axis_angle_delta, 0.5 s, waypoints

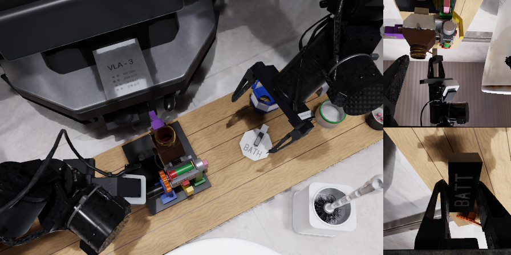R 271 -122 290, -7 0 -100, 95 -30 -7, 26. L 260 176 360, 13 -59 -79, 98 21 1, 101. Camera 427 4 912, -33 12 -94, 34 94 0

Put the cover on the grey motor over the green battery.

right position: 0.1 14.4 5.4; rotation: 0.04 -0.25 0.97 22.1; gripper: 0.0
left position: 0.0 0.0 0.0; gripper: 10.1
